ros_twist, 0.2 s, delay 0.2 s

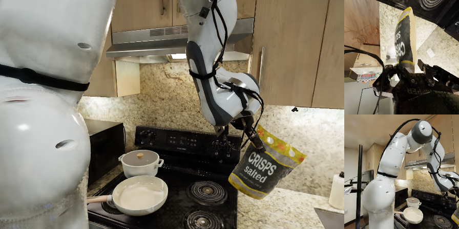R 636 -222 378, 40 -46 -80, 88 45 18, 59. Camera -89 -262 640, 84 50 -21, 51 -86 0

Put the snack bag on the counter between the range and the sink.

twist: {linear: {x: 0.033, y: -0.209, z: -0.045}, angular: {x: -0.02, y: 0.00, z: -0.37}}
gripper: {position: 0.059}
